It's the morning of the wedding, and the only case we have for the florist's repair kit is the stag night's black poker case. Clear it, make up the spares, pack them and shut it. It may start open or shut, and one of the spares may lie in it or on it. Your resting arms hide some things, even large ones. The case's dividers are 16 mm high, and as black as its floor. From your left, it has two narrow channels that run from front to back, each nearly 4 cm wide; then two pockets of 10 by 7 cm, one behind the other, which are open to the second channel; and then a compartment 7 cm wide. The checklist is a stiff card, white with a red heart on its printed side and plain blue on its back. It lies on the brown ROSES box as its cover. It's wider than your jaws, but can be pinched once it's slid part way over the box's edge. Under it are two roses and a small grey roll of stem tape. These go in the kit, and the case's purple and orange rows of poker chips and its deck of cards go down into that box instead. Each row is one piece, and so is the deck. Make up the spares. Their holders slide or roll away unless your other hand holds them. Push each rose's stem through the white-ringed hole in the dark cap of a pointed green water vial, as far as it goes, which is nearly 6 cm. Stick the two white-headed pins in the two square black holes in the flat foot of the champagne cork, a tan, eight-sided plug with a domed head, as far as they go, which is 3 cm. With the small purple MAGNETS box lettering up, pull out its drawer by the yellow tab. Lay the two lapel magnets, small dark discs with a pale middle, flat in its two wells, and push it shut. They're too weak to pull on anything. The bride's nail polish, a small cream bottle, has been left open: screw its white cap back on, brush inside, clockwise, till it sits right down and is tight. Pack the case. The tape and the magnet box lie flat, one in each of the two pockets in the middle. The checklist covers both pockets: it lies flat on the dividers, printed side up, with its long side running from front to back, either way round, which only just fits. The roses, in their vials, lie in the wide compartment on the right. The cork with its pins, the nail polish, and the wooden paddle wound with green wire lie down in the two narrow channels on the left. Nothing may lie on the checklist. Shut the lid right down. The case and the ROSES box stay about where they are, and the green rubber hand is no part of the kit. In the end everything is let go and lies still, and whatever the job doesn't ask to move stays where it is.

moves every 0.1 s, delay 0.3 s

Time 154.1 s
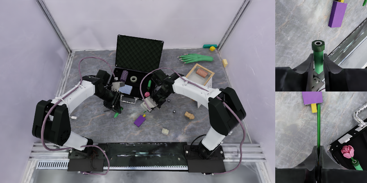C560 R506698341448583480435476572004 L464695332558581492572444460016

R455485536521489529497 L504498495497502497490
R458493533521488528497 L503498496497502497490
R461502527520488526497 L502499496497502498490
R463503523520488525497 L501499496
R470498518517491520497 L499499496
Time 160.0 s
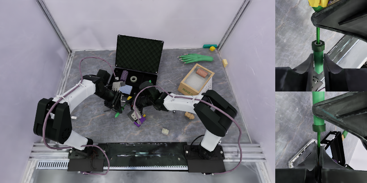C560 R471696341414551493451423540004 L465694332561579490570441460016

R493499482498497501497
R493499481498496501497 L500499500
R491498479497495502497 L501499501500500499490
R491498478497494502497 L501499502
R492498479497494502497 L501498502
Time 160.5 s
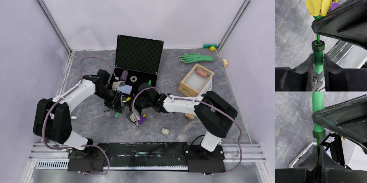C560 R470695339414551494451423540004 L465694332561578490570441460016

R494498481497494502497 L501498503501500499490
R495499483497494502497 L501498503
R495498483497494502497 L501498503
R495499483497494502497 L501498503
R495499483497494502497 L501498503
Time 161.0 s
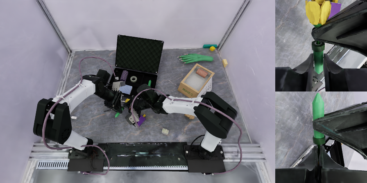C560 R468695337414551493451423540004 L465694332561578490569440460016

R495499483497494502497 L501499503
R495499483497494502497 L501498503
R495499484498495502497 L501499503
R496499486498495502497 L502498504
R496498487498495501497 L502499505503500499490
R496498488498495501497 L503499506503500499490
R496499488498495501497 L502499506503500499490
R498500495499498500497 L501499503502500499490
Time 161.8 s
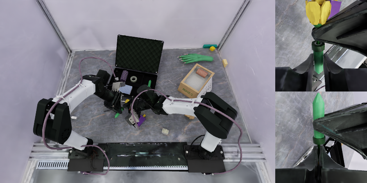C560 R468695336414550492451423541004 L465694331561578488570440461016

R501501501500501500497 L500500500500500500490
L500500500500500500528
L500500500500500500528
L500500500500500500526
R504500510501503499497 L497503494497500502500
R504499513501504500497 L496503493497500503500
R504499513502504500497 L496503494497500503500
R503499510502503500497 L496503494497500503500
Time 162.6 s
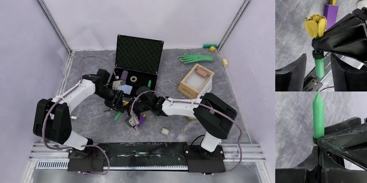C560 R467695333414550488450423540004 L466693333563577491568439459042

R502499509502503500497 L492499494497500503500
R502499508 L489495495497500503500
R501499506 L480488497497497504494
R500499505 L472481500498495504494
R500500503 L465487499498489507495
L462495496496484509500
L462505492494481512500
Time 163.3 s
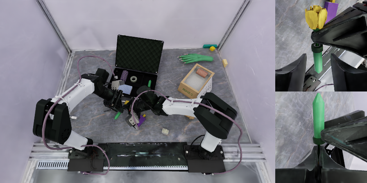C560 R468695334414550491451423540004 L463690333563577491570439463038

L462513490492478513500
R501499502498503500497 L461519487489475514500
R502498504497506500497 L461521487488474514500
R505496508493512502497 L461521490489473514500
R507494511491518503497 L462521491490473514500
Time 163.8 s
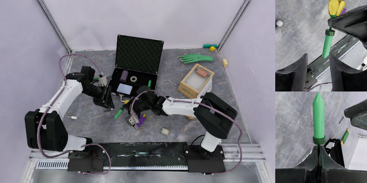C560 R468695335414550492451422540004 L451687335558582506581445480037

R509492513488522504497 L462521491490473514500
R509491516487525504497 L461520493491473514500
R509490517487526504497 L461520494491473514500
R509492517486527504497 L461521494491473514500
R510493516486527504497 L461521494491473514500
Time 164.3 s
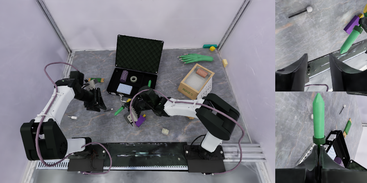C560 R470693339412548504462426555004 L438690333544588516588454512037

R511494516486528505497 L461521494491473514500
R511494516486528505497 L460521494491472514500
R511494516486528505497 L460521493491472514500
R510494515487527505497 L460521492491472514500
R509494514487527505497 L460520492491472514500
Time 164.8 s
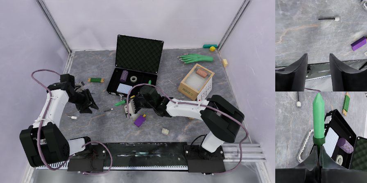C560 R474690346415546526486434574004 L426692333527594522584466543037

R508494514487527505497 L460519492492472514500
R506493514487527505497 L460519492492472514500
R505492516488527506497 L460520492491472514500
R505492516488527506497 L459520492491472514500
R507496515487527505497 L459520491490471514500
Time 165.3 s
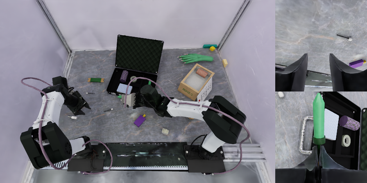C560 R479691352425549544514446583004 L414695333508597523568478570037

R507499515486527504497 L459522490490471514500
R508502515486527503497 L459522490490471514500
R509506515486528503497 L459521490490471514500
R511512515485528502497 L464519489490475512500
R512514515484528501497 L469517489491479511500
